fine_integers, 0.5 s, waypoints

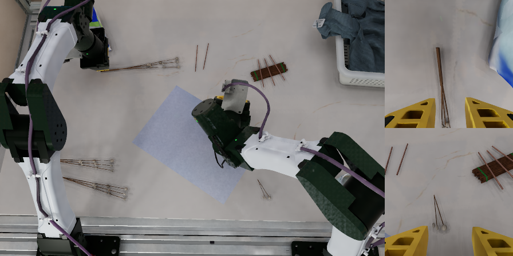R 380 -66 57, 84 -13 -53, -15 -99 0, 36. L 501 287 69, 23 -5 -97, 97 8 23, 22. Camera 0 -4 856, 35 5 -93, 3 -100 -4
37978,-6615,5719,26805,-2022,14821,3637,50069,28662,6885,19925,21448,1789,2195

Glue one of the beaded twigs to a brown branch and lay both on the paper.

37977,-6617,5718,26804,-2017,14819,3624,49262,28922,6461,19929,21891,1168,2074
